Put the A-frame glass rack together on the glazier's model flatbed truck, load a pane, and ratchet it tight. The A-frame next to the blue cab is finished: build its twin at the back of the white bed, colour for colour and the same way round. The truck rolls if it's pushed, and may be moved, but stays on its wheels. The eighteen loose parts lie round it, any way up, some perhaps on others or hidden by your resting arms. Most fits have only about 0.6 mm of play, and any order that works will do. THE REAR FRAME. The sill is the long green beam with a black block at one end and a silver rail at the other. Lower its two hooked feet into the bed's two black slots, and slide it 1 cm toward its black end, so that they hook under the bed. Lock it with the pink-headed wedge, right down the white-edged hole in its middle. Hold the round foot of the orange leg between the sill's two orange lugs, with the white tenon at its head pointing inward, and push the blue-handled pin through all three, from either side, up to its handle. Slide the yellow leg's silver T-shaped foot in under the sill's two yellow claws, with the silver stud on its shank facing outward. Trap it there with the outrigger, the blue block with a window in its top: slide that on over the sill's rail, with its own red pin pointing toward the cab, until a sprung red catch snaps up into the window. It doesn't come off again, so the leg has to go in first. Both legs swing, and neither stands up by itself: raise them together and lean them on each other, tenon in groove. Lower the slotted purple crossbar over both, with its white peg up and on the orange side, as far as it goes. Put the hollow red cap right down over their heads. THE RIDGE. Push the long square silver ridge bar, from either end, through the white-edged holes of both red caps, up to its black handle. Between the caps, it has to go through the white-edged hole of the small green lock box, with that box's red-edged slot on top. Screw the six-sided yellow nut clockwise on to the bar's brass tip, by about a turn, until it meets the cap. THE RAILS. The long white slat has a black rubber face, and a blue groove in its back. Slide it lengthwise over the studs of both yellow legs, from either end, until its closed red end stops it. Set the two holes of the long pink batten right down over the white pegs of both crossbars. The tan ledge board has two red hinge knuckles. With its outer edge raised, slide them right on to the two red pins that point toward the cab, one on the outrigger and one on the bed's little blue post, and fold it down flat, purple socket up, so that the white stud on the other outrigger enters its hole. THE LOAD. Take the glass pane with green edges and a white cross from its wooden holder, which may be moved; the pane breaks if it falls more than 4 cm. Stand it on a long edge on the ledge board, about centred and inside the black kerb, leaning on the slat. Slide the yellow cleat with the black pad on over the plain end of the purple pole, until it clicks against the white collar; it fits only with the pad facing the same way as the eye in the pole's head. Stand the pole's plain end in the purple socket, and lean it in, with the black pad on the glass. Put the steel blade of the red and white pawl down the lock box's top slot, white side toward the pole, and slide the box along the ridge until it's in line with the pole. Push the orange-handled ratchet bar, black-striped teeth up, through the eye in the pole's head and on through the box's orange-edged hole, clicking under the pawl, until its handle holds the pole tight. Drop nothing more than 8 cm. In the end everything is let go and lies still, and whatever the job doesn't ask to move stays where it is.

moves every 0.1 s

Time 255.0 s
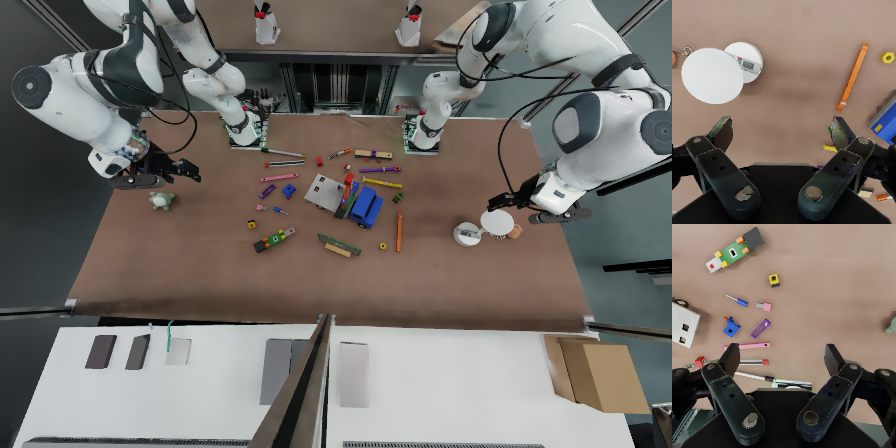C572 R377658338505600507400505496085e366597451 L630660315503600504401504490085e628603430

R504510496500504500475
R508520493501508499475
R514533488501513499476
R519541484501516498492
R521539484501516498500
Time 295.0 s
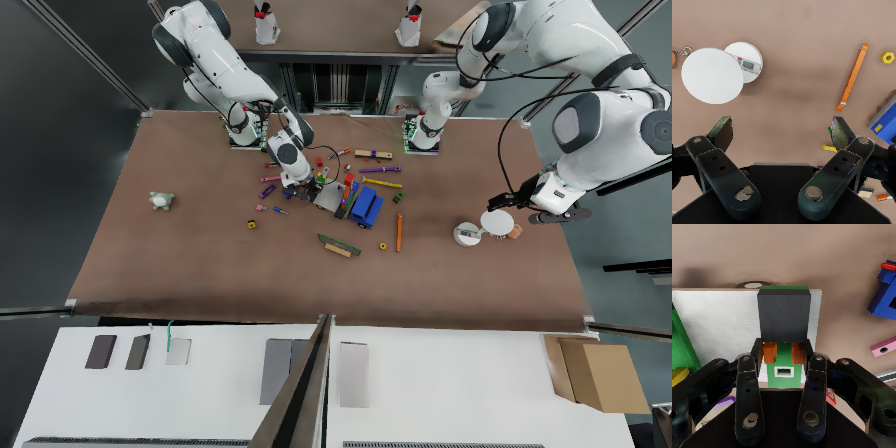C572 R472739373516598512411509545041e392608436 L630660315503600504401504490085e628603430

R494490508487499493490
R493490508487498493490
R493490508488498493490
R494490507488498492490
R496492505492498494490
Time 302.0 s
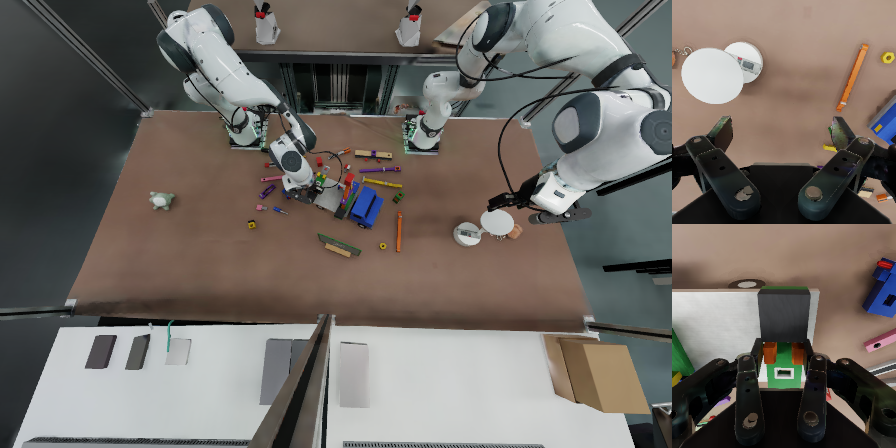C572 R471740373511597521410501544041e394611432 L630660315503600504401504490085e628603430

R498495503
R499497504
R499500504
R498502503
R497502503
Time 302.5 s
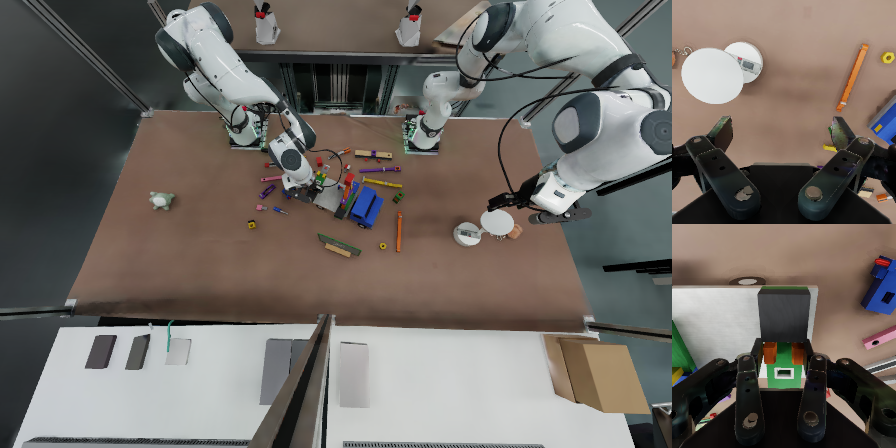C572 R471739374511597521410501544041e394611433 L630660315503600504401504490085e628603430

R498502501
hold
hold
hold
hold
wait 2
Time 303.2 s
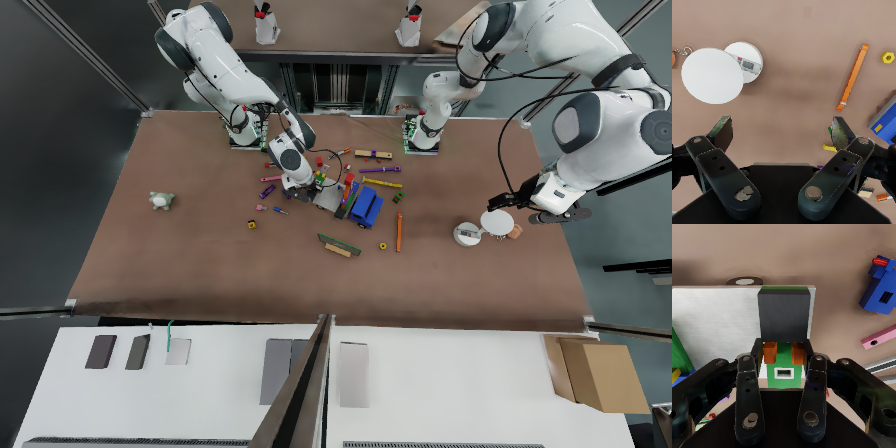C572 R471739374511597521410501544041e394610433 L630660315503600504401504490085e628603430

hold
hold
hold
R499499500495500498490
R499497501491500497490
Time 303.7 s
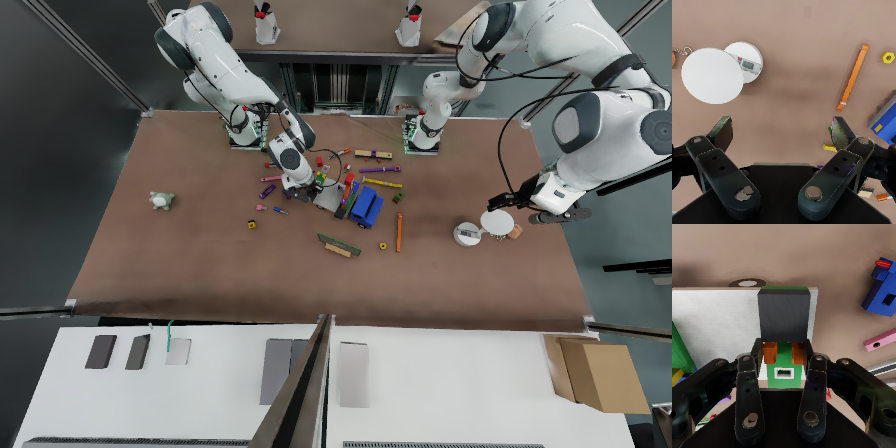C572 R471740373512598518410503544041e393610434 L630660315503600504401504490085e628603430

R497495503487500496490
R495492506486500496490
R494491508486501496490
R494490508486501496490
R494491507486501496490
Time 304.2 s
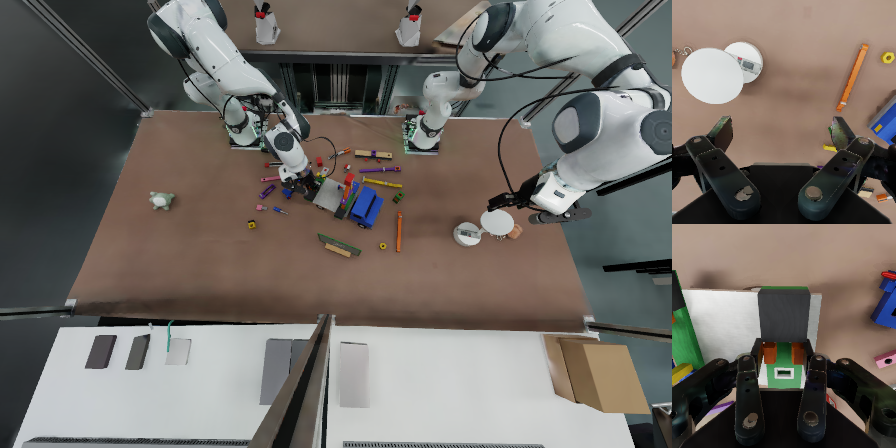C572 R471738373518598500411517543041e390605440 L630660315503600504401504490085e628603430

R495491506485501496490
R495492505485501496490
R495492505486501496490
R495493503490501497490
R495494501495501499490
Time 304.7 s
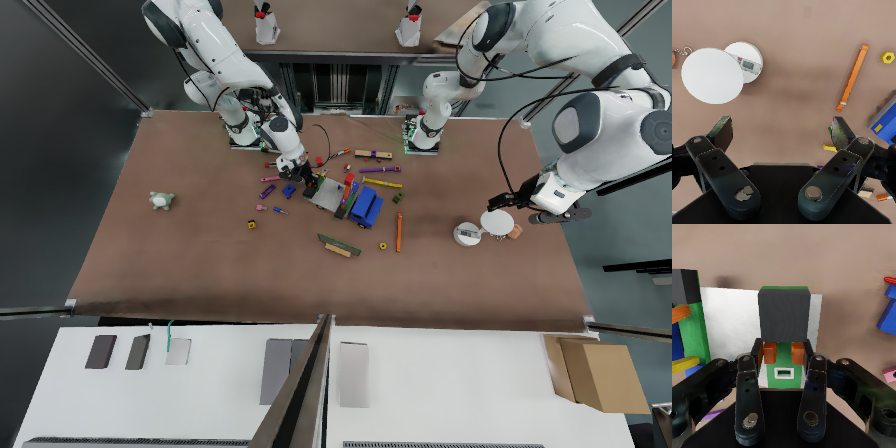C572 R470736375523596484412528539041e388602446 L630660315503600504401504490085e628603430

R496495498
R498495496
R500496495
R500497496
R501498497
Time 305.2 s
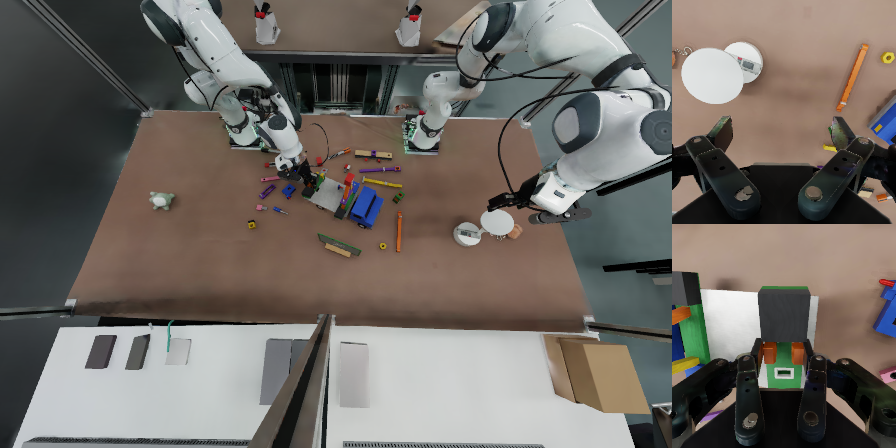C572 R469736375523596482412529539041e387602447 L630660315503600504401504490085e628603430

R501498498
R502499499
R501499499
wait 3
R501502499
R501505499
R501507499
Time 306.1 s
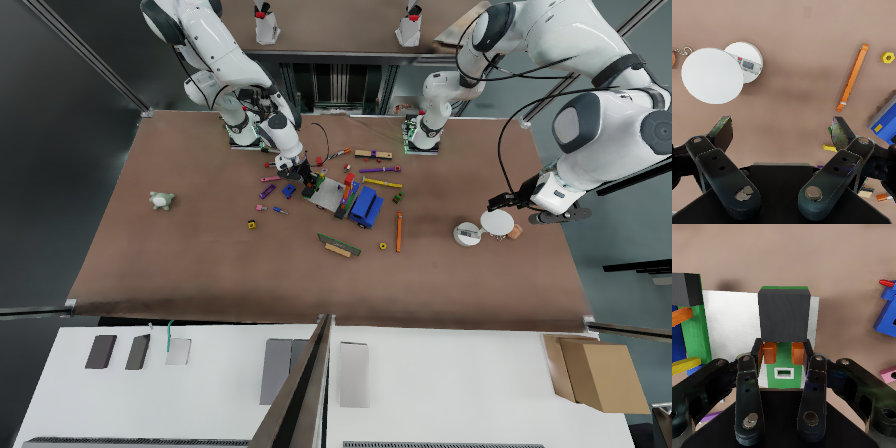C572 R469735375523595482413529539041e387602448 L630660315503600504401504490085e628603430

R501510499
R500510501
R500511503
R499512506
R499512507
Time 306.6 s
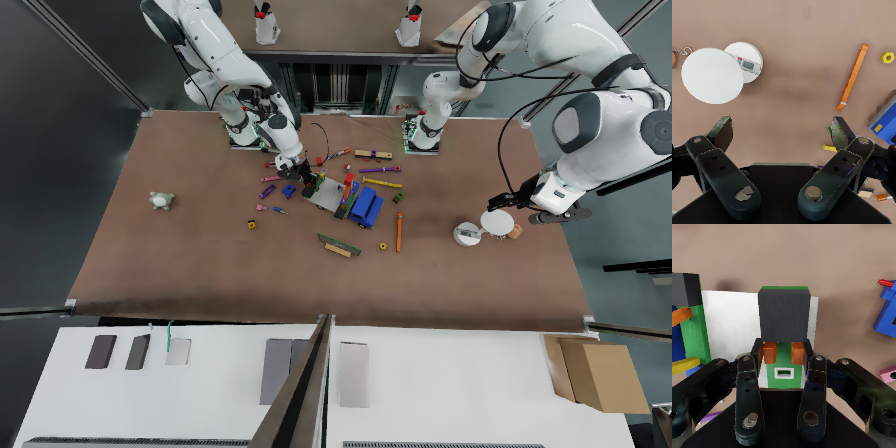C572 R469736376523596482412529539041e387602448 L630660315503600504401504490085e628603430

R498513508
R498512508
R499512505502500501490
R500513502505500502490
R501513499507500503490
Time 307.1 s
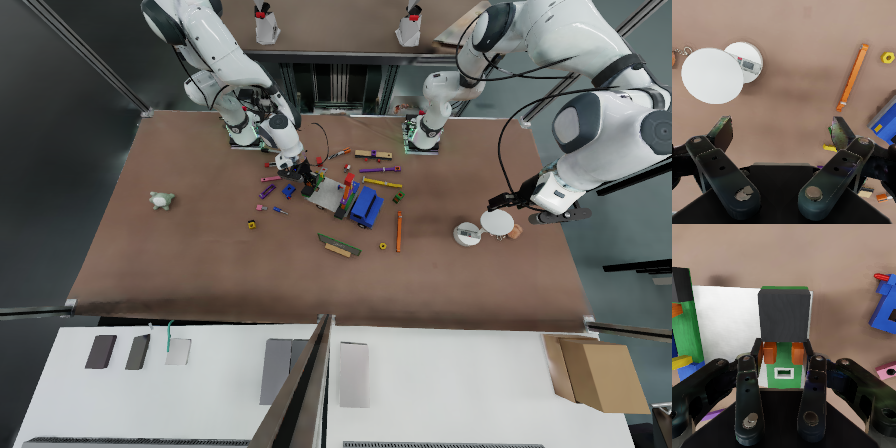C572 R468737378522596483412527539041e388602448 L630660315503600504401504490085e628603430

R503514497509500504490
R505515495511500504490
R508516493511500504490
R510518493512499504490
R512519493512498503490
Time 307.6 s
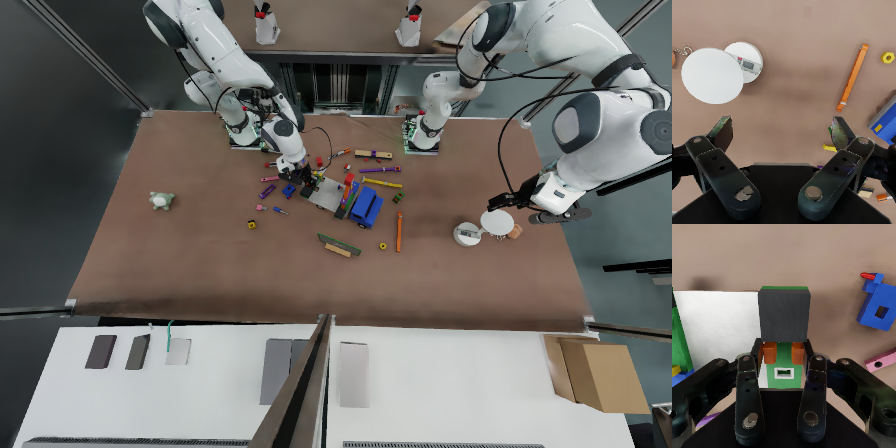C572 R467738377514599492411516543041e389603445 L630660315503600504401504490085e628603430

R513520493512498503490
R513520493513498502490
R513521494513498502490
R513522494513498502490
R513521495510498501490
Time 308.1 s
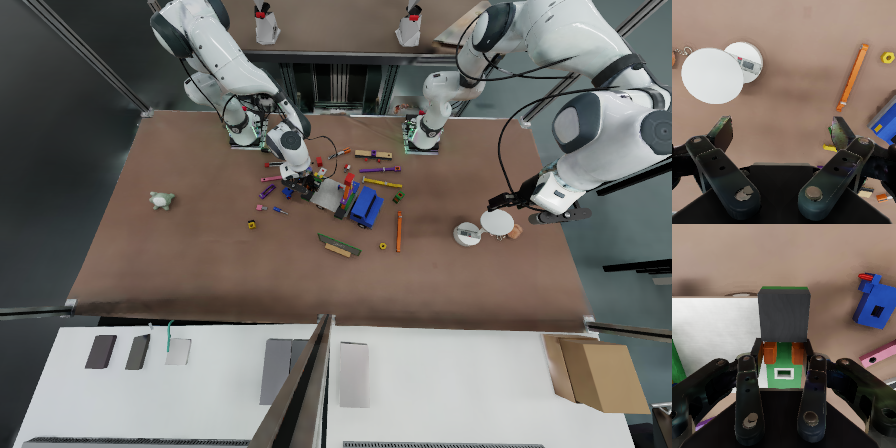C572 R467740374507600502411505545041e392606440 L630660315503600504401504490085e628603430

R513520495508498499490
R512518498506498498490
R510517500506498497490
R509516501505498497490
R509515502505498497490
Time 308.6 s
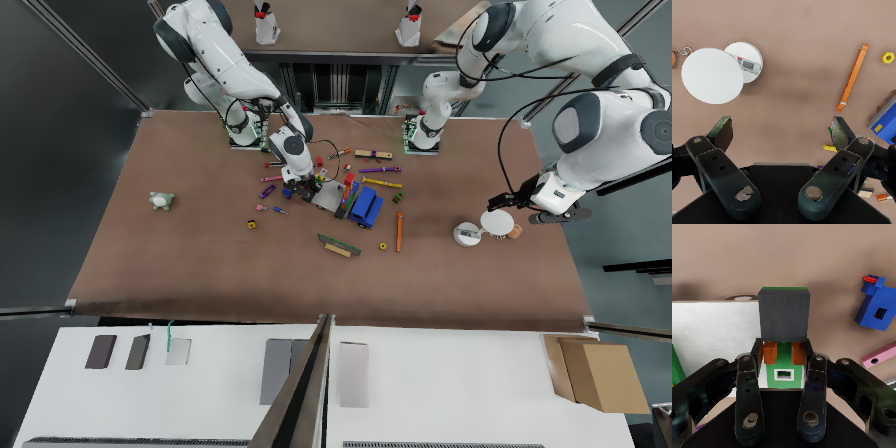C572 R468741373506600504411503545041e394608438 L630660315503600504401504490085e628603430

R509515502505498497490
R509515502505498497490
R508514502504498498490
R507512502503498498490
R506512503
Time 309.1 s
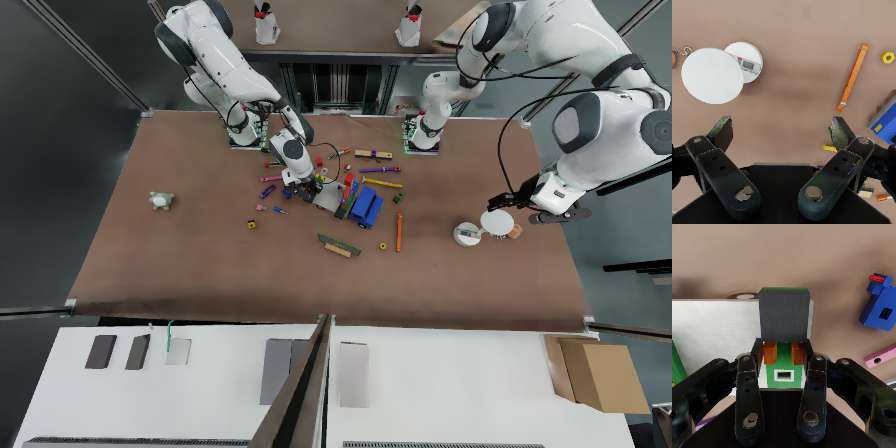C572 R469742373508599508410504544041e394609436 L630660315503600504401504490085e628603430

R505512503
R504511504
R504511504
R504506504
R504500504
R505494504
R504489504
R503489503
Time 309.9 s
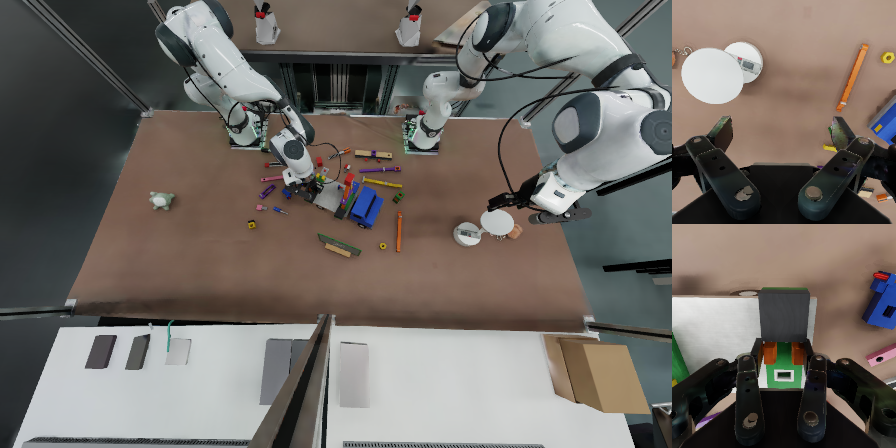C572 R470742373508599508410504544041e394609436 L630660315503600504401504490085e628603430

R502489502
R500491502
R499492503
R499492503
R499492503
R499493503
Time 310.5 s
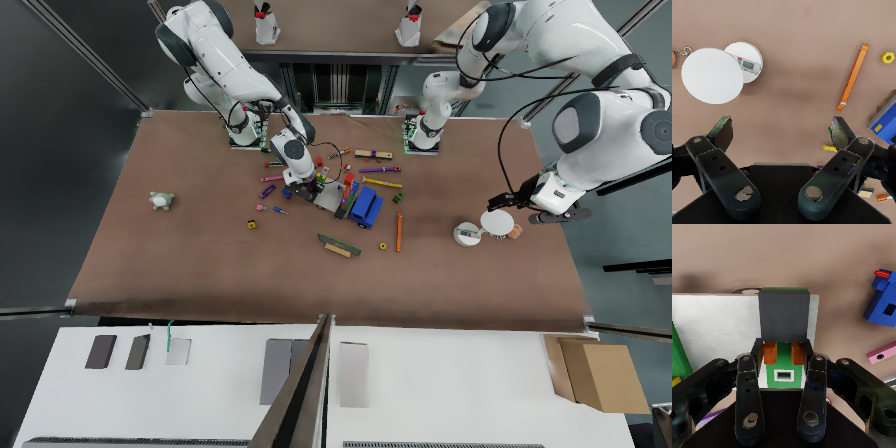C572 R471741373509599509410504544041e394609436 L630660315503600504401504490085e628603430

R498493502
R498494502
R497495502
R497496502
R497498502
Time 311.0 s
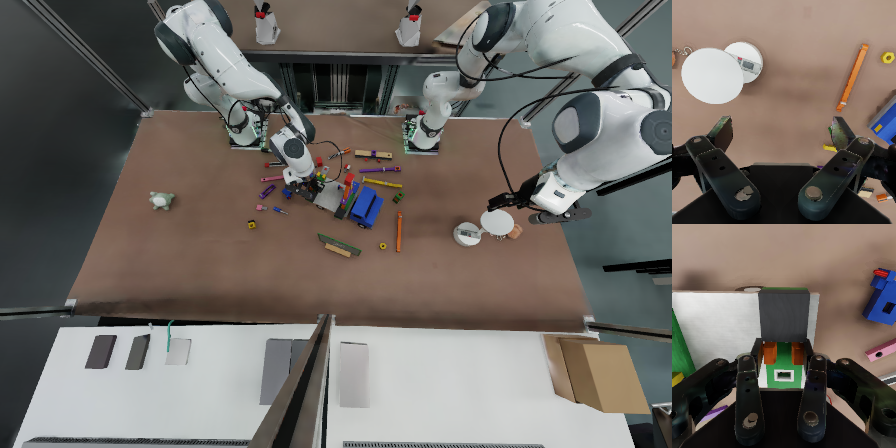C572 R471739373509599509410504543041e394609436 L630660315503600504401504490085e628603430

R497500502
R497501502
R497502502
R498501502
hold
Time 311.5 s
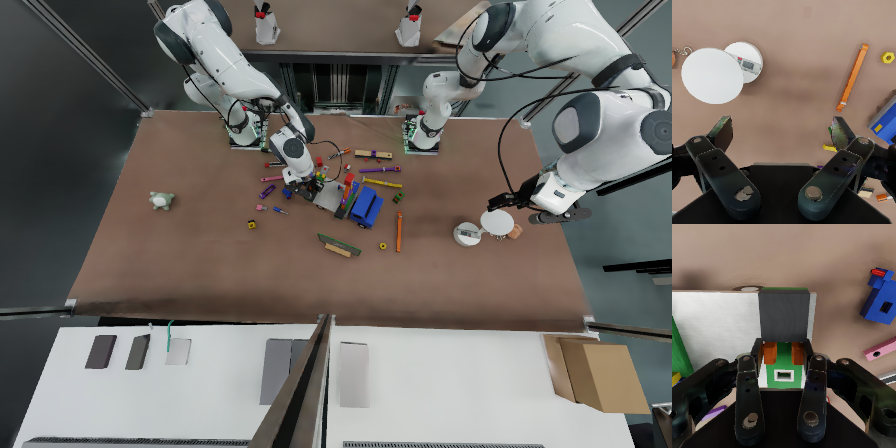C572 R471739373508599509410504543041e394608437 L630660315503600504401504490085e628603430

hold
hold
hold
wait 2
R501503499
R502506499
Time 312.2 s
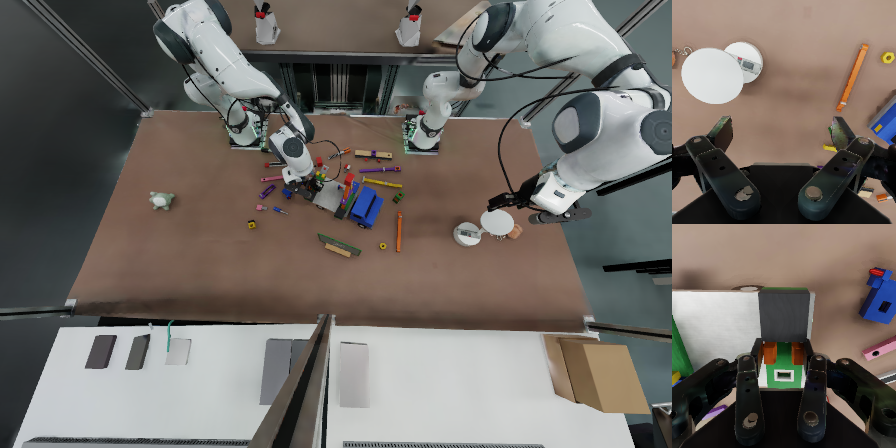C572 R470739374508599509410504543041e393608437 L630660315503600504401504490085e628603430

R502508499
R503509499
R503508499
R503507498
R504507498
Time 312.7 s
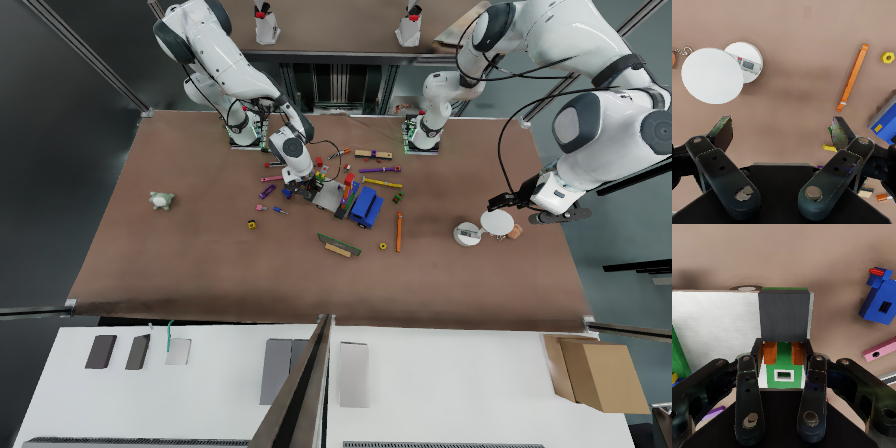C572 R470740374509599509410504543041e393608437 L630660315503600504401504490085e628603430

R504506497
R504506497
R504506497
R504506498
R504506498
R503505498
R503503498
R503501498
